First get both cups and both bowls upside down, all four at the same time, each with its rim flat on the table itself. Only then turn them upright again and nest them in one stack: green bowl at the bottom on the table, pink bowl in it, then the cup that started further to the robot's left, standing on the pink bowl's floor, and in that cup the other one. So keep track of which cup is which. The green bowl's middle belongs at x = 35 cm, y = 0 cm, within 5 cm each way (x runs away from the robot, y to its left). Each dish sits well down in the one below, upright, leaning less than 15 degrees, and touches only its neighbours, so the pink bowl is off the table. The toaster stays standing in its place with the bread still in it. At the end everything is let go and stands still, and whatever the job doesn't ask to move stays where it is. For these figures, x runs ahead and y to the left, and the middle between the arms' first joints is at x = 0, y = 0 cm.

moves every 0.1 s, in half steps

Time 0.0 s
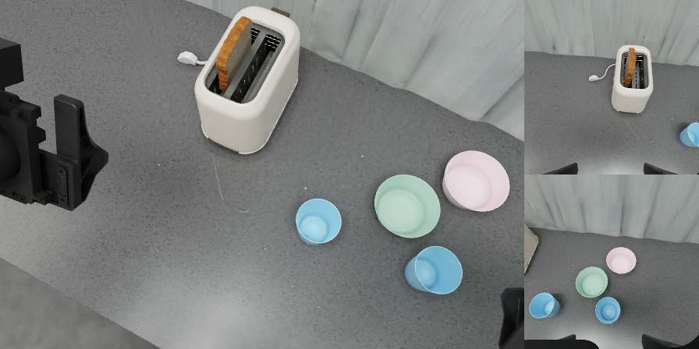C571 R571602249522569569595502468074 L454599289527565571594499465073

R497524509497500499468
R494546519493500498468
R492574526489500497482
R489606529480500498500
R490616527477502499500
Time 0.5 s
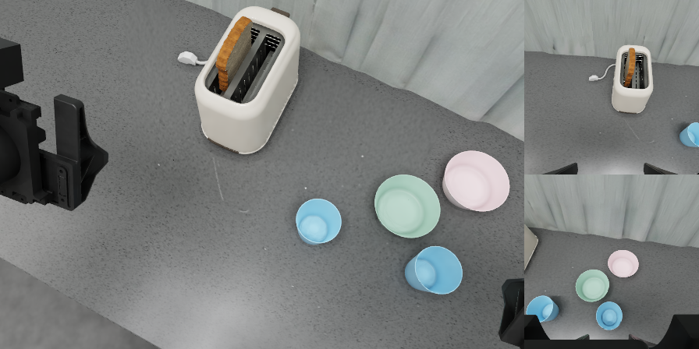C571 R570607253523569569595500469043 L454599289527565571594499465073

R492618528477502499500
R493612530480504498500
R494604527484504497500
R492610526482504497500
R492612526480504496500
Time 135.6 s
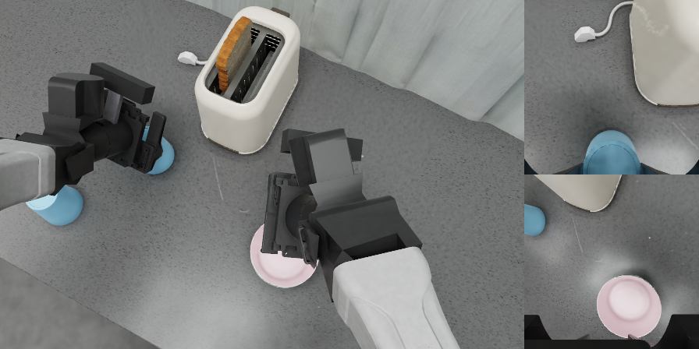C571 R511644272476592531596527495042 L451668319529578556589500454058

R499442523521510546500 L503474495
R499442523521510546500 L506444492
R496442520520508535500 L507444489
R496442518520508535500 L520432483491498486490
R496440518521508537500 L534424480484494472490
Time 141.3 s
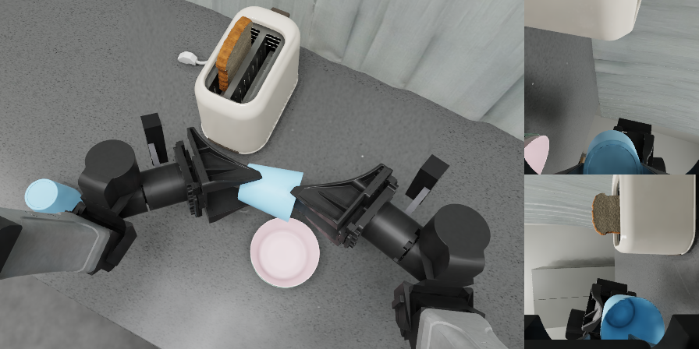C571 R514631285428514568511599492042 L503639290593517533509404525058

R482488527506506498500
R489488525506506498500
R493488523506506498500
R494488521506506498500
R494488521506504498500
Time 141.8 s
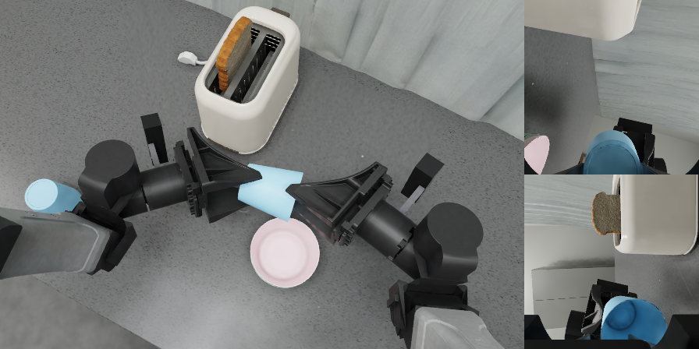C571 R513631286428513568511599492042 L503639290593517533509404525058

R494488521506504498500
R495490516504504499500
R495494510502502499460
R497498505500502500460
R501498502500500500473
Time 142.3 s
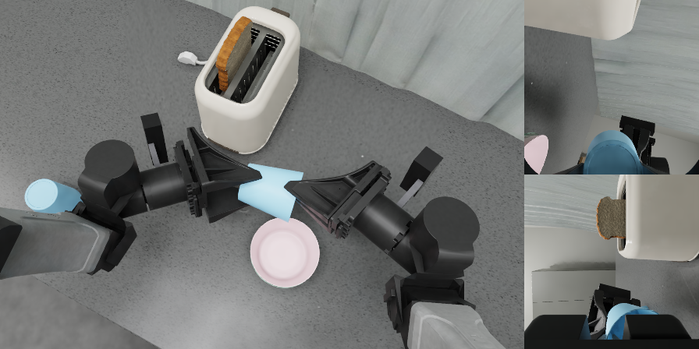C571 R512630288429513569511599494005 L503639290593517533509404525058

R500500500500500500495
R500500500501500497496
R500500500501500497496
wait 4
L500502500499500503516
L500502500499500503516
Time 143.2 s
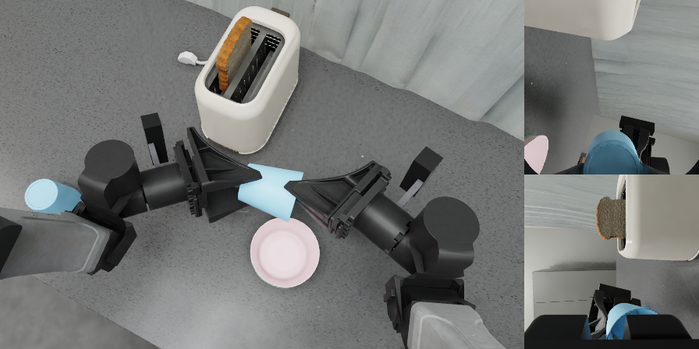C571 R512630288429513570511599494005 L503639290593517533509404525065

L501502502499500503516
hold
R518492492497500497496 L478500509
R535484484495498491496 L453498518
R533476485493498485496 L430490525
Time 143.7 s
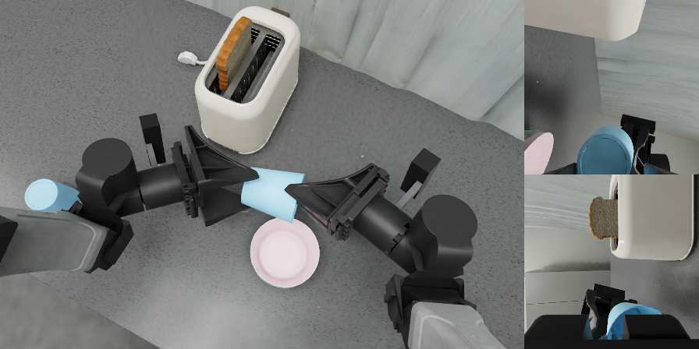C571 R513633288430518569516598490004 L500640290593518531510404527074

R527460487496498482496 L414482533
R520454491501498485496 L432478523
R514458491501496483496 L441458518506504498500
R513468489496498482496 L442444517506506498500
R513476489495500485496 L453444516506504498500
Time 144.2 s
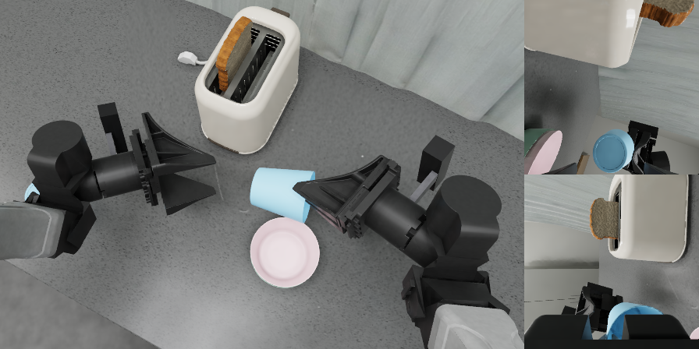C571 R515628287431527567527596489004 L485637295593519533510405529074

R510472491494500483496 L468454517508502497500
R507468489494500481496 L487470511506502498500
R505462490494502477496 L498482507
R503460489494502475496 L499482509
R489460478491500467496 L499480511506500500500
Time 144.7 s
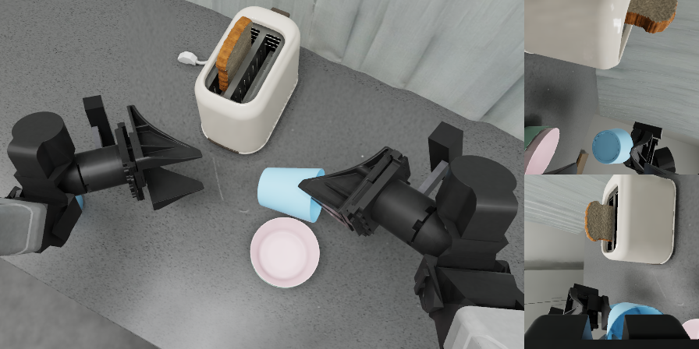C571 R516624287436539566540591485004 L482635295593519532509405529074

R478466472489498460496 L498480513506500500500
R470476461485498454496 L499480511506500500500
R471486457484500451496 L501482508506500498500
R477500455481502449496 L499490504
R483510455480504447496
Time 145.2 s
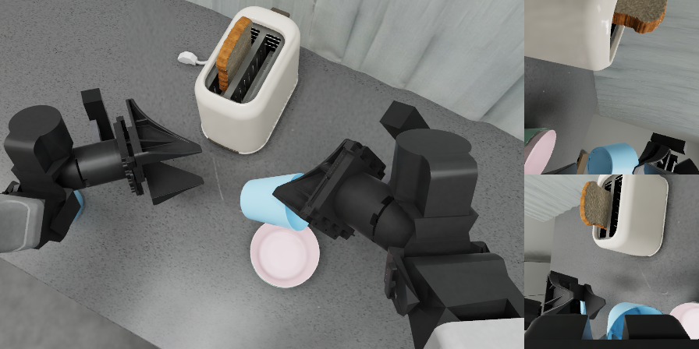C571 R507621283448560560564574481004 L482633296593518532509404526074

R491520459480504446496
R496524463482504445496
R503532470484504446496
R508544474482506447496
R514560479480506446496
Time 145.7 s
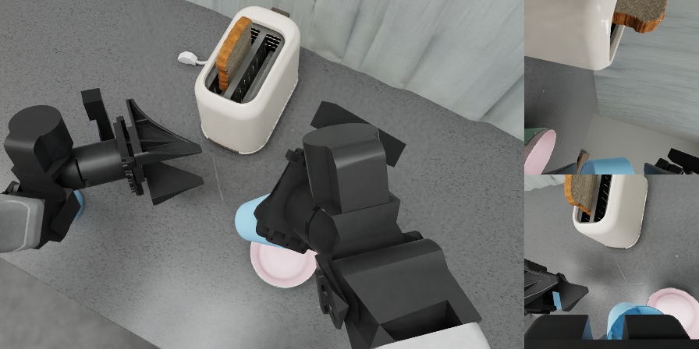C571 R502623277469578554585548479004 L483633296593518532509404526074

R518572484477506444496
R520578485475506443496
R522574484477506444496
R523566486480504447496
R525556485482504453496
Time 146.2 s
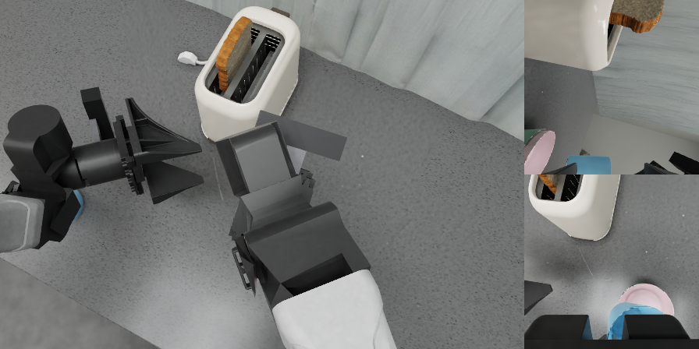C571 R501634276497589545596516476004 L483632296593517532509404525074

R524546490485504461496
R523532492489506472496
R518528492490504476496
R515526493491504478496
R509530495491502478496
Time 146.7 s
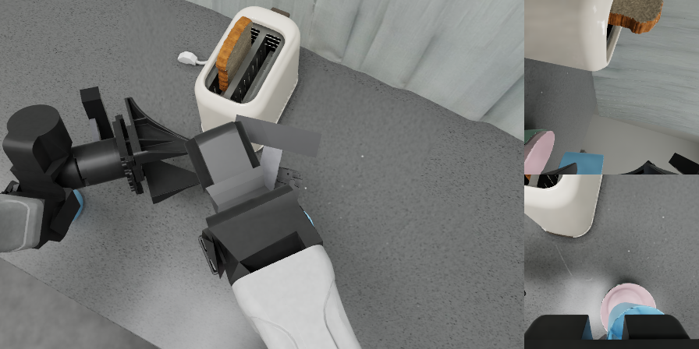C571 R503638276512591541597498475004 L482632297593517532509404525074

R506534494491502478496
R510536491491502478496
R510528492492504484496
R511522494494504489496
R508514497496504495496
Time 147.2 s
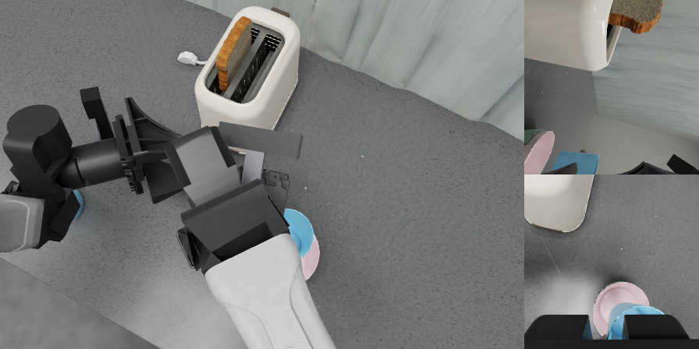C571 R504641275521590538596487476004 L482632297593517532509404525074

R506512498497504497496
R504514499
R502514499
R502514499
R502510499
